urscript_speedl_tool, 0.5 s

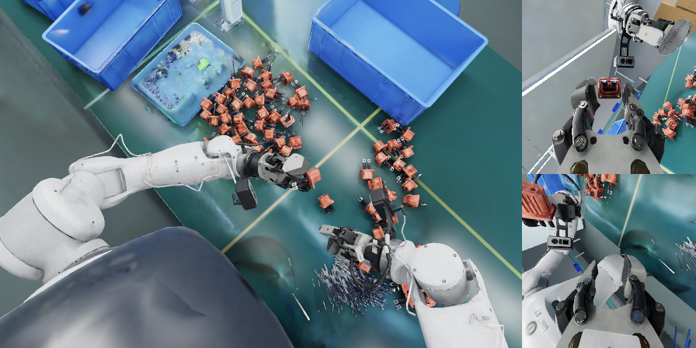R 151 762 58, -63 69 35, 56 72 -42, 44. L 99 727 181, 78 -50 -37, 28 81 -51, 42. Camera 1034, 0 97 25, 100 0 0

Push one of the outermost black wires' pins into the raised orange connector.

speedl(in_tool([-0.060, 0.113, 0.018, -0.30, -0.10, -0.31]), a=5) # right
rq_move(230) # right
speedl(in_tool([-0.017, 0.002, 0.007, 0.08, -0.12, 0.05]), a=5) # left
rq_move(255) # left
